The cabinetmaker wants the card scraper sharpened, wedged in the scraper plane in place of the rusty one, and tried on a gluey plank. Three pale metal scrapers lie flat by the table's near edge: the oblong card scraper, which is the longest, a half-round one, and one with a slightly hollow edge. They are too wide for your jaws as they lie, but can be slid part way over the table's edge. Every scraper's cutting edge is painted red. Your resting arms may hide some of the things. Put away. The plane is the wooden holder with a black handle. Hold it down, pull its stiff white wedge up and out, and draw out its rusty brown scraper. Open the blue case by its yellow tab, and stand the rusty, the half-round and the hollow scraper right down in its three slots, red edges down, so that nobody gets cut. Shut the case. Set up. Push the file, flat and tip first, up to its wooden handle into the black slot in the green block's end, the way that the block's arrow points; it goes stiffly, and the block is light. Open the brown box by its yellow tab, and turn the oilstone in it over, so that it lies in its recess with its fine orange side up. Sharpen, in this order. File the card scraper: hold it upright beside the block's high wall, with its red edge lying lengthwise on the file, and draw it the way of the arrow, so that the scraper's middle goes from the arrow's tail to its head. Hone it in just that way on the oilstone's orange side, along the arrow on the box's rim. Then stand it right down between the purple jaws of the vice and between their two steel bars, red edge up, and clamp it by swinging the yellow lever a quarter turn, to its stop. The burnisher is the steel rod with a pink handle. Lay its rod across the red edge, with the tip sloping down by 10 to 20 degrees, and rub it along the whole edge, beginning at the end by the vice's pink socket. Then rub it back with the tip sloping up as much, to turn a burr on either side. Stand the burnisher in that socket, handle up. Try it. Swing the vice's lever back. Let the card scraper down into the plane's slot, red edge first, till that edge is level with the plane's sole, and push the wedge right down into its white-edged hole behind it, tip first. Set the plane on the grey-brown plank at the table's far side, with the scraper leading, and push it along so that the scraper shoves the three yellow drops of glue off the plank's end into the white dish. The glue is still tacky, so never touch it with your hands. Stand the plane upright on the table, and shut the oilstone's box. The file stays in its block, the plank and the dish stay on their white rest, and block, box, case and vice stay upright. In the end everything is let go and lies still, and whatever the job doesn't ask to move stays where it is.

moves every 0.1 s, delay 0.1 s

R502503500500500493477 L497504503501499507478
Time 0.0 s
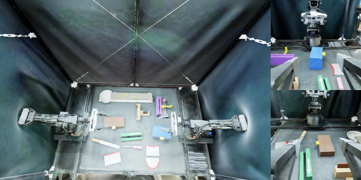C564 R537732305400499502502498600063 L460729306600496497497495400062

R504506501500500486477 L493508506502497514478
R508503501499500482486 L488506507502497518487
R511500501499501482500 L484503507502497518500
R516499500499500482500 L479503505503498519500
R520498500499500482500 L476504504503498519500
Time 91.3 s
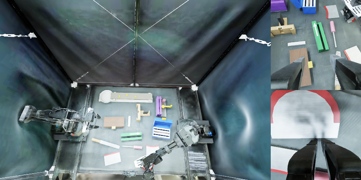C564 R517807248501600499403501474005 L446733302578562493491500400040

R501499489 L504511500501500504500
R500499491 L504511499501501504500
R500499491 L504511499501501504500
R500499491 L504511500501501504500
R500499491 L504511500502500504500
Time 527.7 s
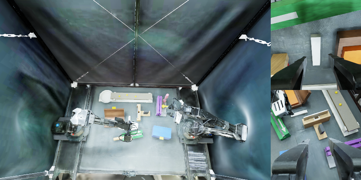C564 R551731327426562528534499594029 L487798319499597525400499502035

R495513503499500496500 L500506496
R495513502499500496500 L501504497
R495513503499501496500 L501503498
R495513503499501496500 L501503498
R495513503499501496500 L501503498
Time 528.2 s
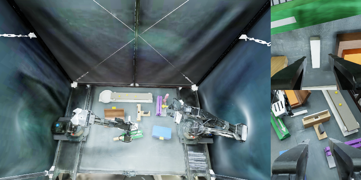C564 R551731327426562528534499594029 L486799318499597526400499502035

R495513503499500496500 L501503498
R495513502499500496500 L501503498
R495513503499501496500 L501502497
R495513503499501496500 L500501497
R495513503499501496500 L500501498
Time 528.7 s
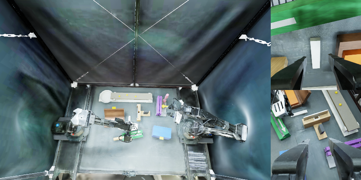C564 R551731327426562528534499594029 L486800318499597526400499502035

R495513503499500496500 L500501498
R495513502499500496500
R495513503499501496500 L500501498
R495513503499501496500
R495513503499501496500
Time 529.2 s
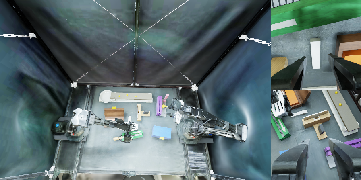C564 R551731327426562528534499594029 L486800318499597526400499502035

R495513503499500496500
R495513502499500496500
R495513503499501496500
R495513503499501496500
R495513503499501496500
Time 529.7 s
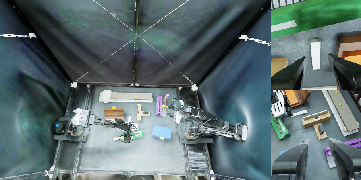C564 R551731327426562528534499594029 L486800318499597526400498502035

R495513503499501496500
R495513502499500496500
R495513502499500496500
R495513502499500496500
R495513503499501496500
R495513503499501496500
R495513502499500496500 L501506500
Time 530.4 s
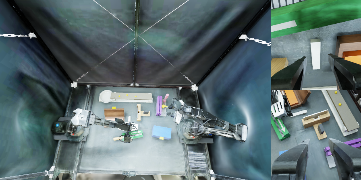C564 R551731327427562528534499594029 L486800318499597526400499502035

R495513502499500496500 L500511500
R495513502499500496500 L500513500
R495513503499500496500 L500509500
R495513503499501496500 L500507500
R495513503499501496500 L500507500
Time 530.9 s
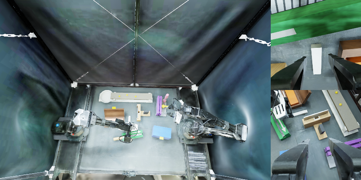C564 R551731327426562527534499594029 L487804318499597526400499502035

R495513503499501496500 L501509500
R495513503499500496500 L500510500
R495513502499500496500 L500509499
R495513503499501496500 L499505499
R495513503499501496500 L500503500
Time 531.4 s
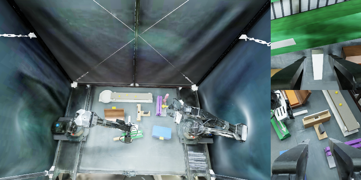C564 R551731327426562527534499594029 L487807318499597526400499502035

R495513503499501496500 L500501499
R495513503499500496500
R495513502499500496500
R495513503499501496500
R495513503499501496500
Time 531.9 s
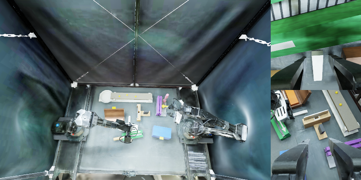C564 R551731327426562527534499594029 L487807318499597526400498502035

R495513503499501496500
R495513503499500496500
R495513502499500496500
R495513503499501496500
R495513504499501496500
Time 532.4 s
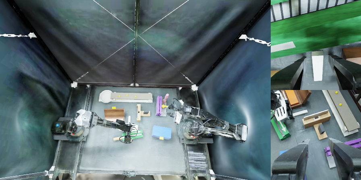C564 R551731327426562527534499594029 L487807317499597526400499502035

R495513503499501496500
R495513503499501496500
R495513503499501496500
R495513502499500496500
R495513502499500496500
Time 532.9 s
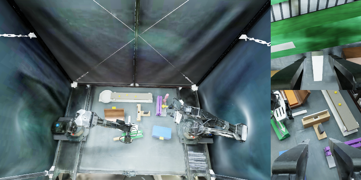C564 R551731327427562528535499594029 L487807317499597526400499502035

R495513502499500496500
R495513503499500496500
R495513503499501496500
R495513503499501496500 L500499501500500499465
R495513503499501496500 L500500500500500499465
R495513503499500496500 L500500501500500499478
R495513502499500496500 L500499500500500500484
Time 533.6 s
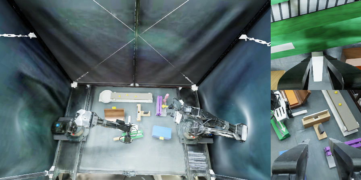C564 R551731327426562528534499594029 L487808317499597526400499502017

R495513503499501496500 L500499500500500500484
R495513503499501496500 L500499500500500500484
R495513503499501496500
R495513503499500496500
R495513502499500496500
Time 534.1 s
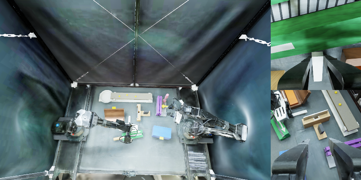C564 R551731327426562528534499594029 L487808317499597526400499502017

R495513503499501496500
R495513503499501496500
R495513503499501496500
R495513503499501496500
R495513502499500496500
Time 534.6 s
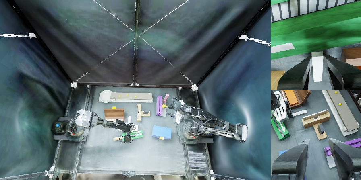C564 R551731327427562528534499594029 L487808317499597526400499502017

R495513502499500496500
R495513502499500496500
R495513503499501496500
R495513503499501496500
R495513502499500496500
R495513502499500496500
R495513502499500496500
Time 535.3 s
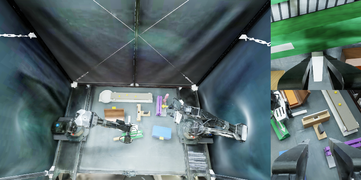C564 R551731327427562528535499594029 L487808317499597526400499502017

R495513503499500496500
R495513503499501496500
R495513503499501496500
R495513503499501496500
R495513503499500496500 L501479500
R495513502499500496500 L501460500
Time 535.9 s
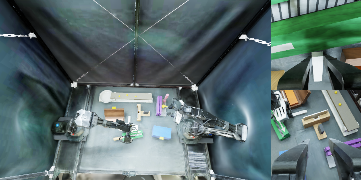C564 R551731327426562528534499594029 L486807317499597526400498502017

R495513503499501496500 L506440501
R495513503499501496500 L509432501
R495513503499501496500 L507429501
R495513503499500496500 L505428501
R495513502499500496500 L503432505501498496490
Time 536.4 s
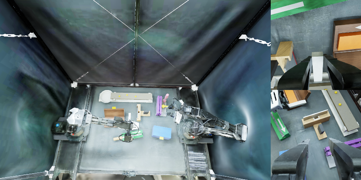C564 R551731327426562528534499594029 L488783317499597526400498502017

R495513503499501496500 L503435508501495493490
R495513503499501496500 L509456516502490488490
R495513503499501496500 L514477524503486485490
R495513503499500496500 L519493528503484483490
R495513502499500496500 L519499529502484482490
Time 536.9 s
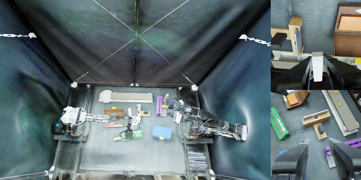C564 R551731327426562528534499594029 L491764322509596528401512489017

R495513503499501496500 L518502528502485482490
R495513503499501496500 L517503529502485482490
R495513503499501496500 L517503528501486481490
R495513503499501496500 L516502528500486481490
R495513502499500496500 L515501528499487481490
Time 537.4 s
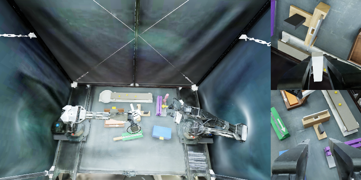C564 R551731327427562528534499594029 L499765332527590533413538467017

R495513502499500496500 L515500527499487481490
R495513502499500496500 L514499526498487480490
R495513503499501496500 L514498524497488480490
R495513503499501496500 L513498523496489480490
R495513502499500496500 L513498522495490480490
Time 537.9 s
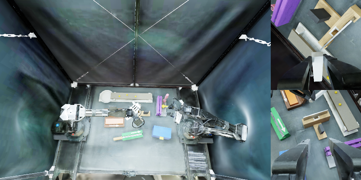C564 R551731327427562528534499594029 L505766341545581537436558449017

R495513502499500496500 L512497520494490480490
R495513502499500496500 L511496520494491479490
R495513503499500496500 L510496517492492479490
R495513503499501496500 L509496516491493480490
R495513503499501496500 L508495513490494480490
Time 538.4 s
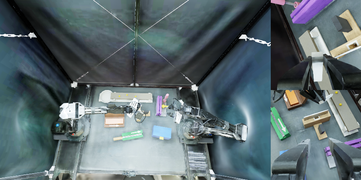C564 R551731327426562527534499594029 L511766348563569536465566434017

R495513503499501496500 L507494511489495480490
R495513503499500496500 L505496509488496481490
R495513502499500496500 L504496507487497482490
R495513503499501496500 L503495504486498483490
R495513503499501496500 L501495502485498483490
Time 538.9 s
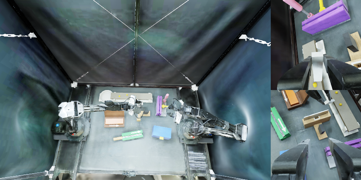C564 R551731327426562527534499594029 L514764351578555529488559420017

R495513503499501496500 L500495499483499483490
R495513503499500496500 L499495498481499484490
R495513502499500496500 L496495496482501485490
R495513503499501496500 L495495493483503487490
R495513503499501496500 L493497491482504488490
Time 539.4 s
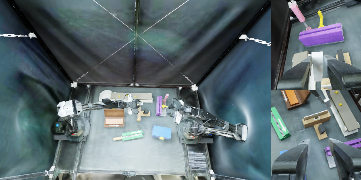C564 R551731327426562527534499594029 L514762349589541517502535406017

R495513503499501496500 L492497489481505489490
R495513503499500496500 L490499488481505490490
R495513502499500496500 L490501488481505491490
R495513503499501496500 L493501492487503494490
R495513504499501496500 L495505497493502496490
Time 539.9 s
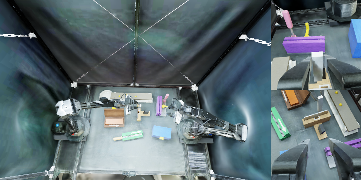C564 R551731327426562527534499594029 L511761344595530501499507400017

R495513503499501496500 L497509499497501498490
R495513503499501496500 L497512500
R495513503499501496500 L498516501497500501490
R495513502499500496500 L498517501
R495513502499500496500 L498518502497500501490
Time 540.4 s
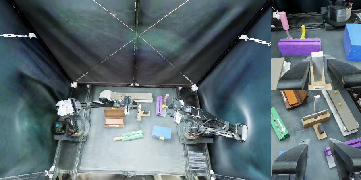C564 R551731327427562528535499594029 L510762342597526498498502400017

R495513502499500496500 L498515502
R495513503499501496500 L499513503
R495513503499501496500 L499510502
R495513503499500496500 L499510502
R495513502499500496500 L499509502
